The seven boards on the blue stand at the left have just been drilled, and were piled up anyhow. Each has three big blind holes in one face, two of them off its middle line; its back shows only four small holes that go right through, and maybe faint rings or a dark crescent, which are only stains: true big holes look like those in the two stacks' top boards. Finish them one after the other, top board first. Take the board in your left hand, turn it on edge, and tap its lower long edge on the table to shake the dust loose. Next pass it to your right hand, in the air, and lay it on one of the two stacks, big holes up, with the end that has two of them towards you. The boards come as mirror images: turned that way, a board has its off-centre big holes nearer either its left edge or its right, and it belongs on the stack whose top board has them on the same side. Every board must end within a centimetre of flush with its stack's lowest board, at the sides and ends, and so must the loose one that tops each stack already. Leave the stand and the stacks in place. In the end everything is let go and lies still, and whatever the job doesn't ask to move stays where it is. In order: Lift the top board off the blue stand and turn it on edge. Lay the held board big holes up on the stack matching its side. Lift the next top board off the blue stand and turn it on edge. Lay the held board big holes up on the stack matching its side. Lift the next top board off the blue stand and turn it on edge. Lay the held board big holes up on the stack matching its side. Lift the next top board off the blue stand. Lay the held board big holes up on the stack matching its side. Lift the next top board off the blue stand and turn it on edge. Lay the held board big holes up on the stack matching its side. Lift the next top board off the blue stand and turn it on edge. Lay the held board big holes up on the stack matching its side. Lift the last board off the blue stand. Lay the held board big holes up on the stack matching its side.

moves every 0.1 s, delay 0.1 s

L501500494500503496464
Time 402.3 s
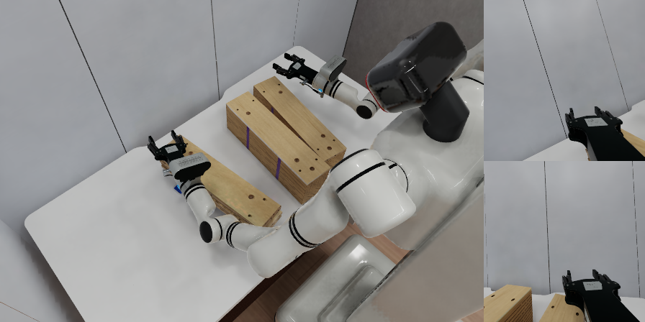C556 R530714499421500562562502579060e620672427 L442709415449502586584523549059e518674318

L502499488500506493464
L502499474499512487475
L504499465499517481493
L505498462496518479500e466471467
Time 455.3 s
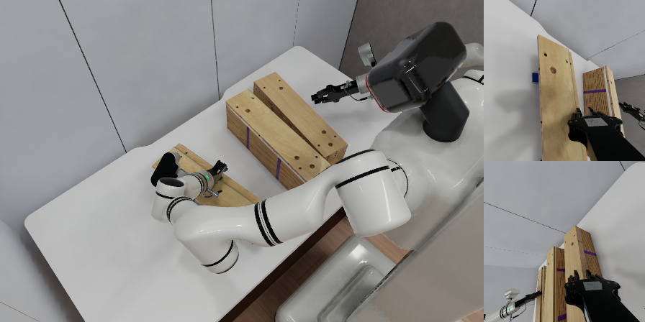C556 R557726465412547503546584530024e662652439 L484730397528572564550432554023e487643306

L478478470502495500515
L473483456504491499512
L469498450505490499508
L469505458508492500500
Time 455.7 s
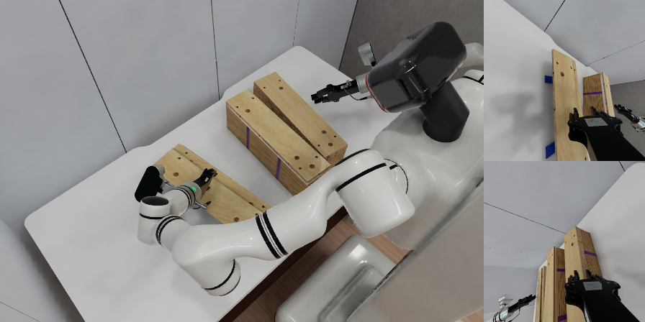C556 R557726465412547504546584530024e662652439 L476723385524569569546430554038e489640297

L479516473508494498500
L490523486507495496500
L502525503506497496500
L509524513504498497500
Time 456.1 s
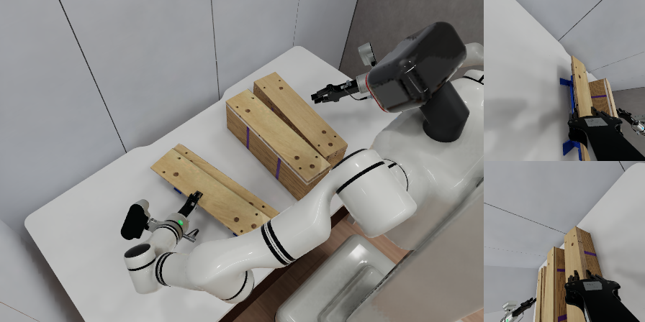C556 R557726465412547504546584530024e662652439 L468730374519562576541425551039e493648297

L514513520504499498500
L514502521504500498500
L508498513
L503498505
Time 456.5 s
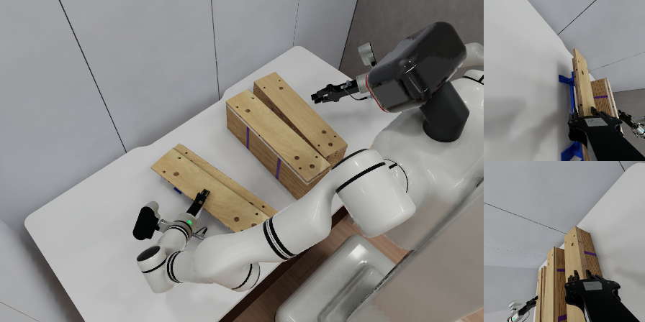C556 R557726465412547504546584530024e662652439 L472735380520558579538421548039e495654302

L499498503
L499498502
L499498502
L500498502
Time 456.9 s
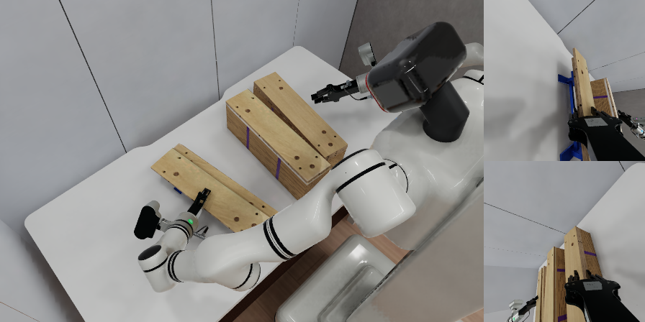C556 R557726465412547504546584530024e662652439 L473735380520558579538421548039e495654302

L500498502
hold
hold
hold
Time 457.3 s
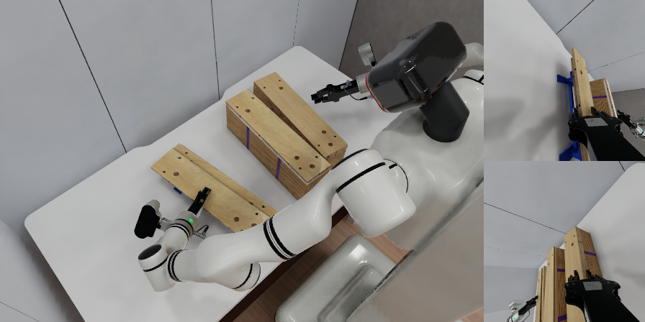C556 R557726465412547504546584530024e662652439 L473734381520557579538421547039e495654302

hold
L499497499500500500489
L498494498500501501489
L497489497499500501480
L498487499499500500485
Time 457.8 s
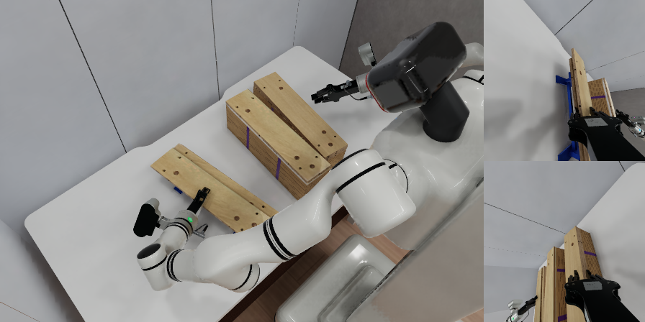C556 R557726465412547504546584530024e662652439 L473733381520557580539421547028e495653301

L501486500500500500481
L503487502499500500487
L504488502499500501484
L503490501499500501488
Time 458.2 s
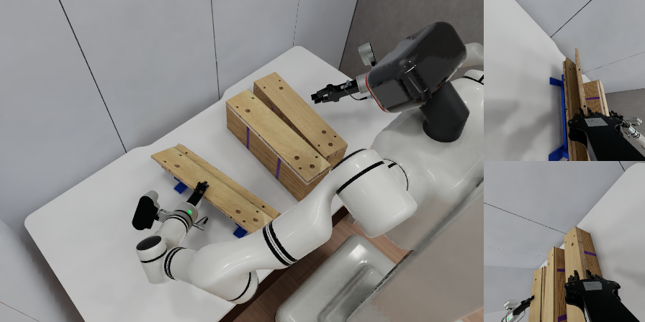C556 R557726465412547504546584530024e662652439 L474726384521556580538420546010e495650296

L502496498498500501492
L501498498499500500492
L497492495495500504492
L492485492491499507492
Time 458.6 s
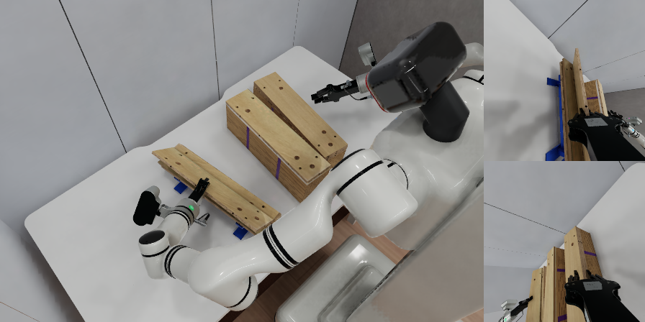C556 R557726465412547504546584530024e662652439 L474723384520558579539422548008e494645293

L483481482484500514492
L477483474478500518492
L473486471476502522492
L472489471476503523492
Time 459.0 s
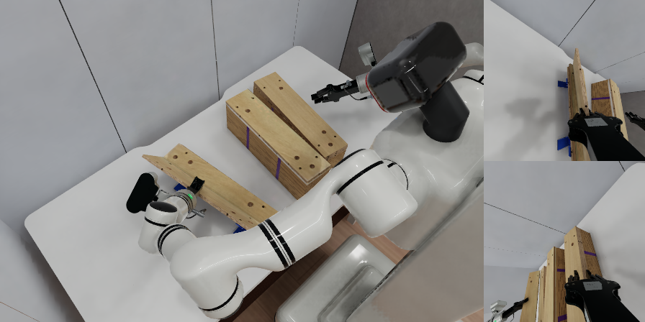C556 R557726465412547504546584530024e662652439 L468718376507579562549444567008e489626289

L476506478476503523492
L480518487476504523492
L491532501480506520492e486510550
L495545509483506518492e490547538
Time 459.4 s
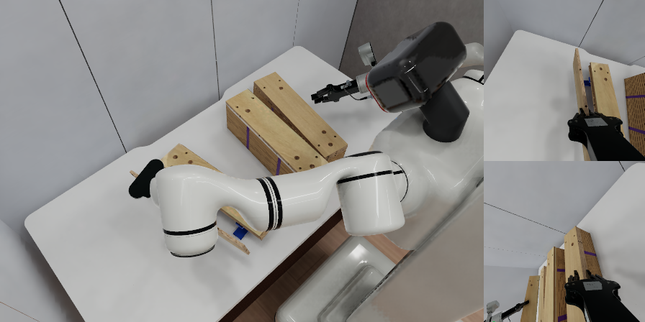C556 R557726465412547504546584530024e662652439 L461723365485593533557481580008e483608303

L499545508489504513492e495554523
L501534507495503507492e500544509
L502517501
L501506498
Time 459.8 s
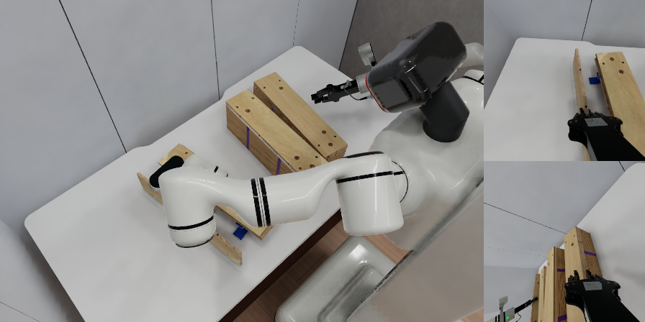C556 R557726465412547504546584530024e662652439 L460737368473594522563500578008e481622311

hold
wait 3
L499503499
L499506499
L500507500
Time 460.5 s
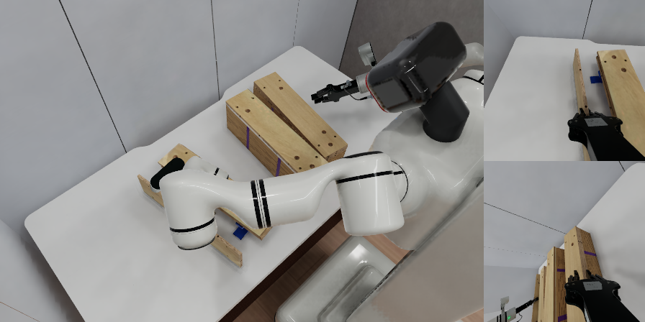C556 R557726465412547504546584530024e662652439 L460738367473594522563500578008e481624311

L501507500e503512495
L501508499e503513494
L501507498
L501505498
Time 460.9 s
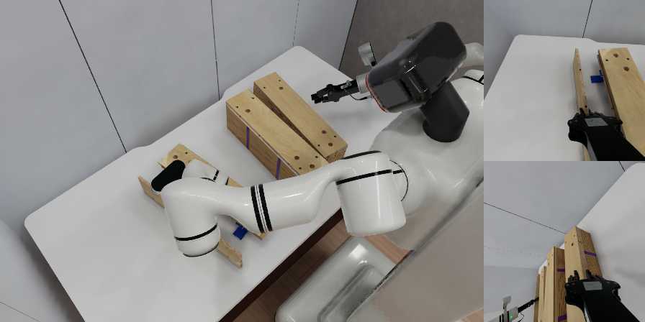C556 R557726465412547504546584530024e662652439 L460741368473594522563500578008e482628310

L500504499
L500500500
L500500500
hold
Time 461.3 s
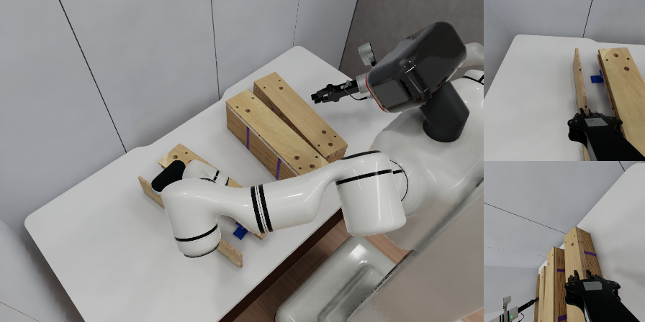C556 R557726465412547504546584530024e662652439 L460741368473594522562500578008e482628310

hold
hold
hold
R498496498499499501512 L501491500501500499492
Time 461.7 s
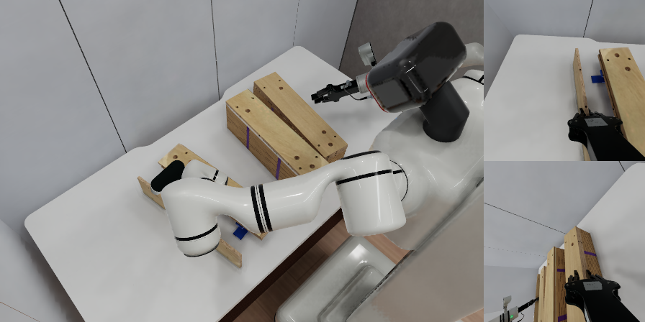C556 R557726465412547504546584530024e662652439 L460741368473594522562500578008e482627309

R497491497499498502512 L501482500502500498492
R493482493497497504508 L499461502506500496492
R490475489494496506500 L499445504509500495492
R484469482492494509500 L505439511514499491492e507455470
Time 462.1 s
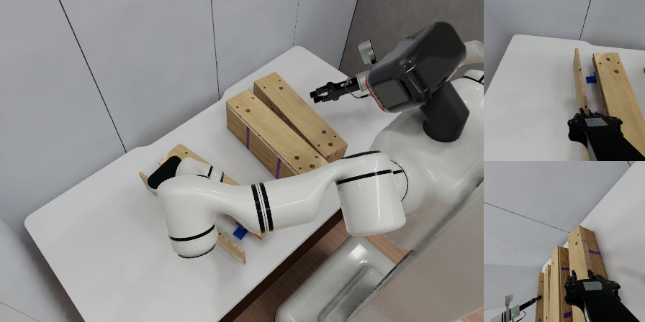C556 R555721463410543499541587527035e662651440 L462731368479594527563492577008e482620305

R481468478490493512500 L512441517517499488492e512464468
R477469473489493513500 L521450523520497484492
R475472471489493513500 L526458527521497482492
R474472469488492513500 L533469532523497479492
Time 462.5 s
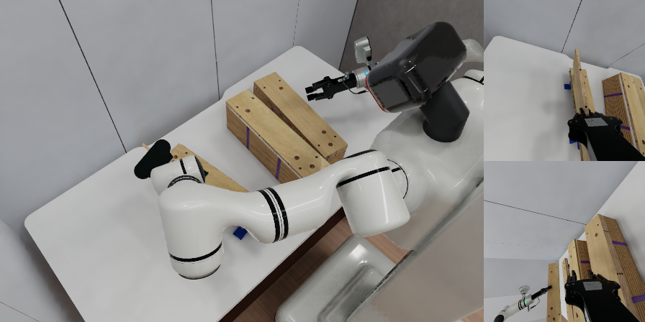C556 R547709454405527486525595517035e658653441 L470709378496586550561462570008e485610294

R474473469488492514500 L537478533524498478492
R473474469489492513500 L542483535524498477492
R472475468489493512500 L542483537524498477492
R469477468491494511500 L543482540524499477492
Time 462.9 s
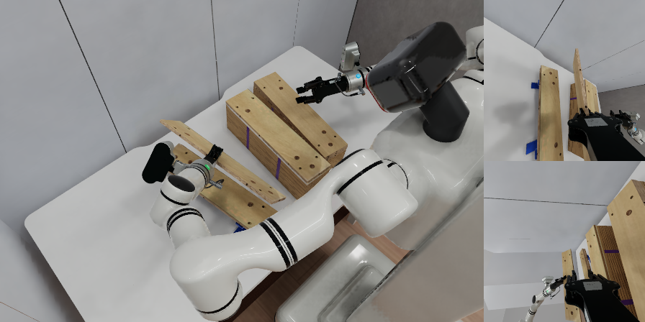C556 R538698442404507473506600503035e649659441 L485699393518563576545426551008e491627286

R467480468492495509500 L544481541524500477492
R465484470494496506500e474509498 L543481541524500478492
R464488470496497505500e475507498 L541481540523500478492
R468492474498498503500 L531485530517500483492e520539522
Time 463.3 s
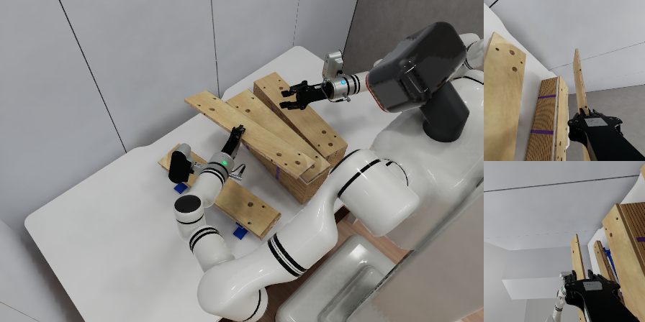C556 R525691431406493467495600494035e640663439 L501692408531527591520405522008e499650289

R472494477 L522488521512500489492
R480496484 L510494510506500495492
R487497488 L504497504502500497492
R494499494500500500465 L500497501
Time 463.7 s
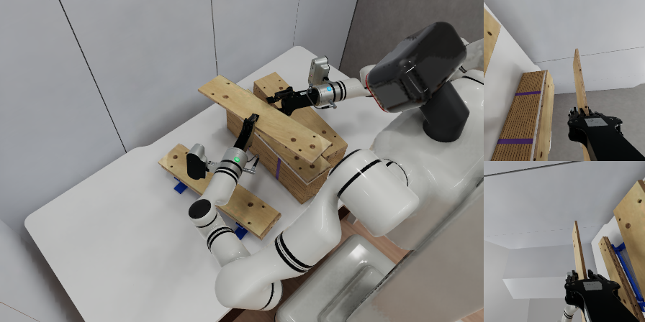C556 R515689424406491466494599492035e634665438 L508689415534511594508401509008e505661295

R497499496500500500465 L500497501
R499500498500500500477 L501497500
R500499499500499500492
R500499499500499500492
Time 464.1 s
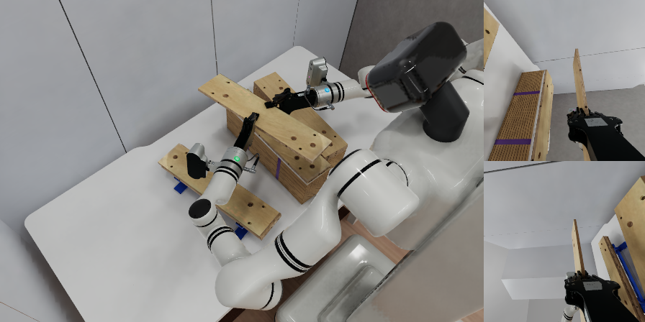C556 R514689423406492466494600492008e633666438 L509688416534510594506401508008e505661295

R500499499500500500492
hold
hold
hold
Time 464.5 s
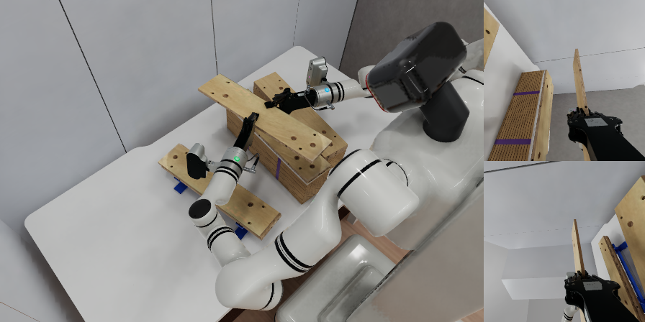C556 R514689423406492466494600492008e633666438 L508688416534510594506401508008e505661295

hold
L500500500500500501516
L499500500500500501516
R505500505 L493499493500501500514
R510502511501500500492 L487498485
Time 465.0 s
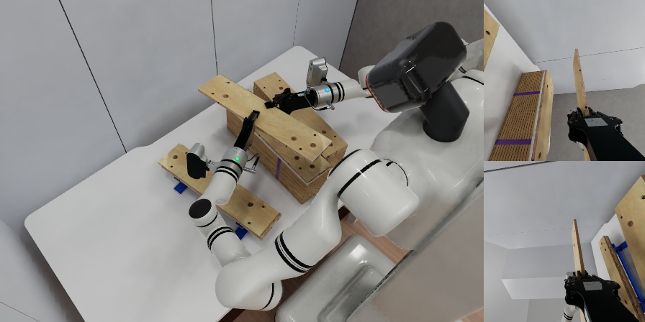C556 R514689423406492466494600492008e634665438 L508688415534510594507401508021e504660295

R518511520508504492492 L473505473495500504500
R523517525514508485492 L463513463490500508500
R525520523519510481492 L460530468480501515500
R522524519521511479492 L466542477473502519500
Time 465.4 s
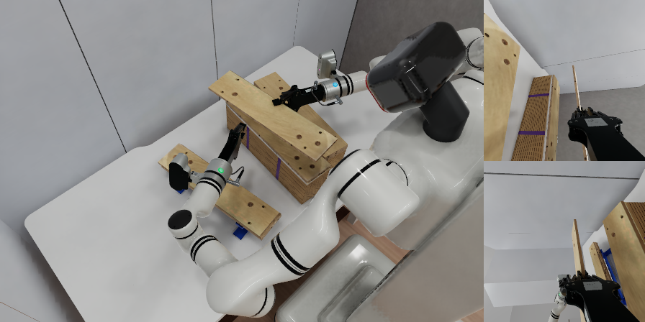C556 R521694429404509472507600505008e643660442 L497692404534522592514403519023e500653292

R519532514518510481492 L474547487472504522500
R516540513515508484492 L478549491473504523500
R510534508509505491492 L492551503479504518500
R504522504504502497492 L505551513486504513500
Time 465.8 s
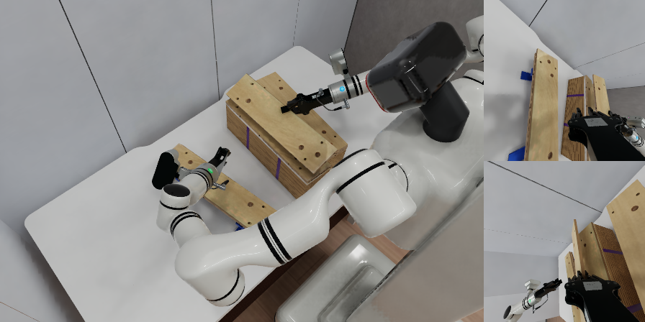C556 R528708435407536489533591526008e652653444 L487713398524564573539424553023e489639295

R501511501 L514538516494503506500
R500504501 L514523515499502502500
L507511508e499504510
L505503504e498499505
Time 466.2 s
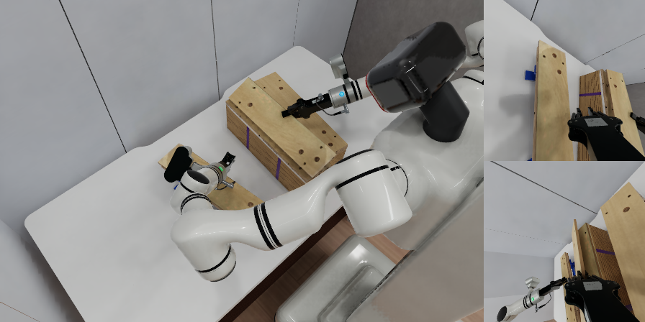C556 R528712435408538491535590527008e652655443 L491727403520572567547433558023e486640304

L500499502
hold
hold
hold
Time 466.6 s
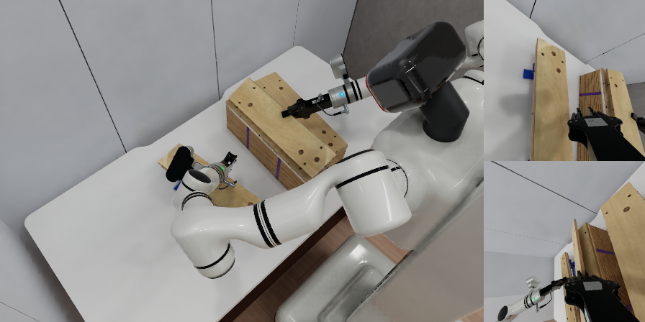C556 R528712435408538491535590527008e652655443 L491727403520572567547433558023e486640305

hold
R499505501500500500507
R499509500
R500507499501500498514
R500502499502500497508
R504503502504500495512
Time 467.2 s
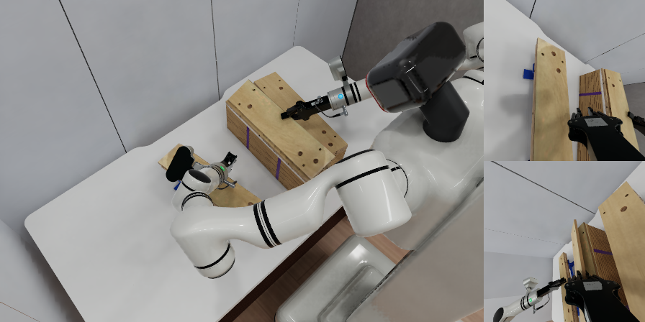C556 R528714435409540492536589528015e651656442 L491727403520572567547433558023e486640305

R508507505505500493506
R513510510505500495505
R516512513503500497500
R516510513
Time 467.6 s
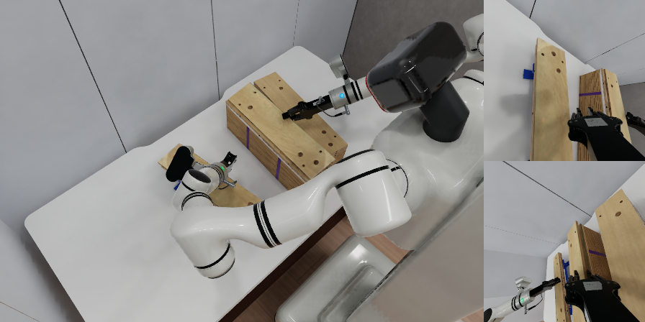C556 R532717437411546494542585533024e651653445 L491727404520572567547433558023e486640305

R513505511
R507502506
R504503504
R502501501
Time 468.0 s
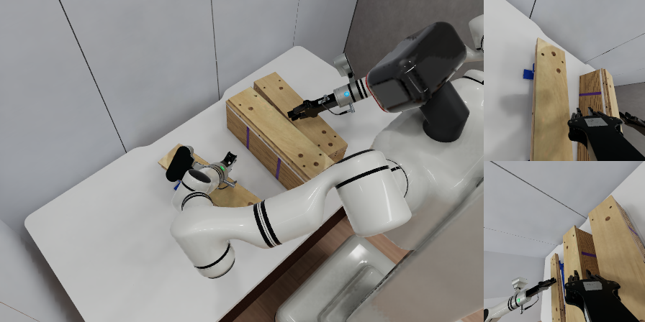C556 R535718440412547494543584533024e654652445 L491727404520572567547433558023e486640305

R501501501
R501501501
R501501501
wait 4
R496500492
R491499485
R488497483
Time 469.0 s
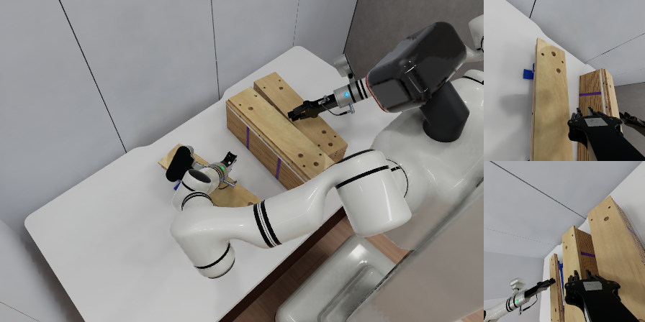C556 R535719439412548495544584533024e653652445 L491727404520572567547433558023e486640305

R488497488
R493499494 L500509500
R496499496 L500519501
R503497502 L499516496
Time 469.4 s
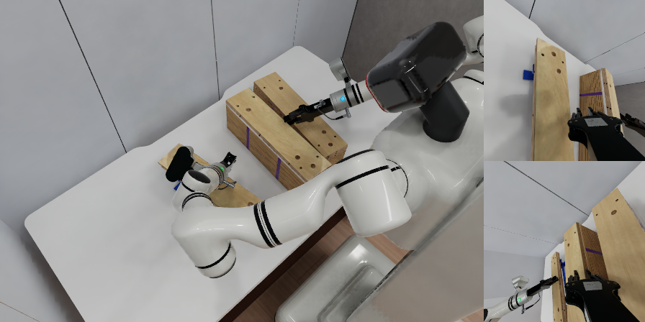C556 R532719436412547495543584533024e651653445 L491729404520572567548433557023e487641305

R508495506 L496508493
R510494509 L488503485
R509493508 L484502479
R505495505 L485502480
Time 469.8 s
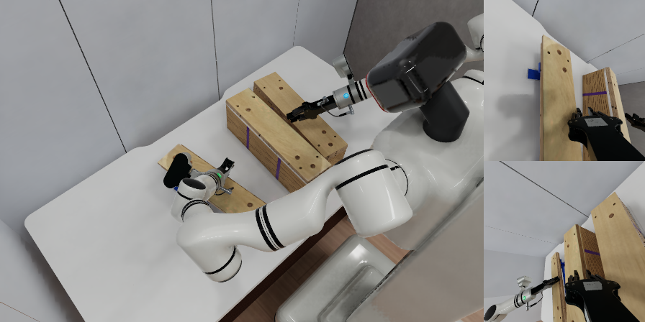C556 R535717438412547494543584533024e653651445 L489732401521571567547432556023e488644304

R502498502 L487502483
L489490485499499501507
L487479483499499501507
L481479467500501498515
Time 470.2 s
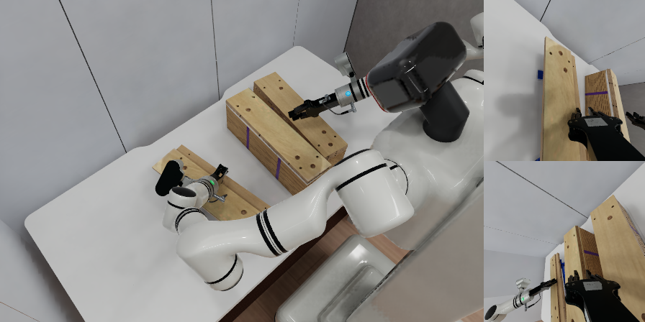C556 R536716438412547494543584533024e654650446 L485729395521571567547433557026e489643300

L477485450500503494511
L474500444503498495507
L475506452508494498500
L486519466507493497500
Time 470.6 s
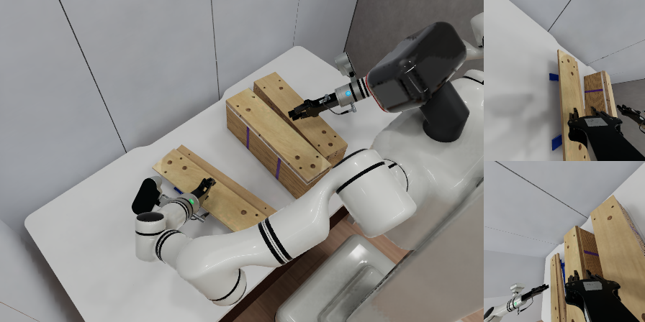C556 R536716438412547495543584533024e654650446 L475724378524567570546428552038e491642294

L493525480506494496500
L504526498505497496500
L509527509504498496500
L514515518504500497500
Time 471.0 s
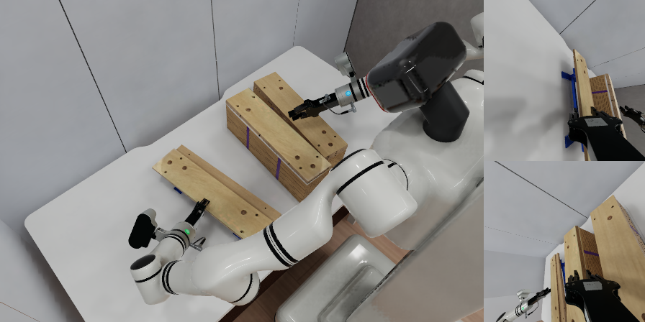C556 R535716438412547495543584533024e654650446 L473734371522560577541423549039e495651296

L516505520503499497500
L509499512
L504501502
L500501498
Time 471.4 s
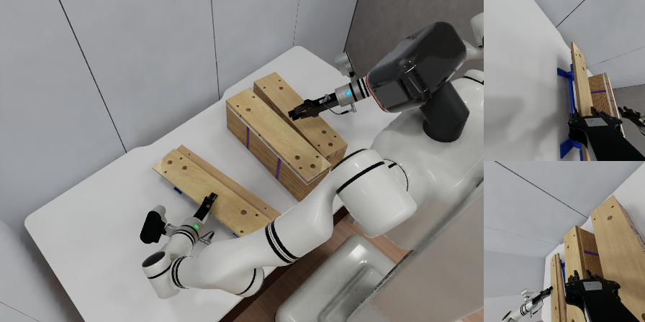C556 R535716438412547495543584533024e654650446 L478736377523557579538420546039e497655300

hold
hold
hold
hold
L499498499499502500489
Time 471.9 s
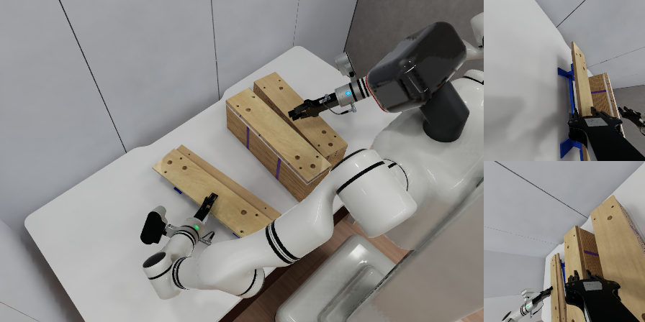C556 R535716438412547495543584533024e654650446 L478736377523557579538420547039e497655300

L499495499499503500489
L499490501500502500480
L500487502500501500486
L502485503500500500482
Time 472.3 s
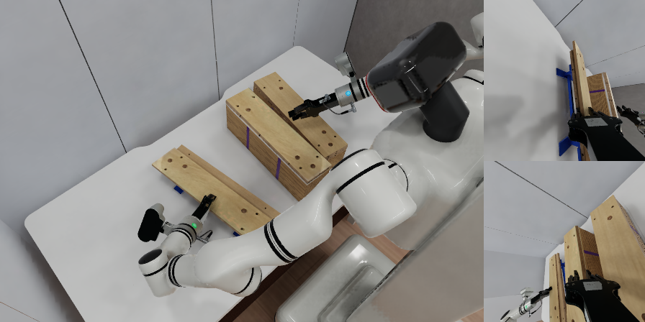C556 R535716438412547495543584533024e654650446 L477733377525557578538420546023e496654299

L503486503500500501486
L504488503500501501483
L504490501499500501487
L502495500498500501490
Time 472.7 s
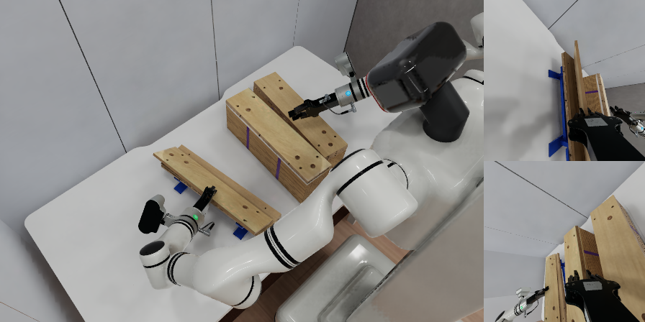C556 R535716438412547495543584533024e654650446 L479727380525556579538419545009e496650294

L501499498499500501492
L497493496495500504492
L493486492491499507492
L483482482484499514492
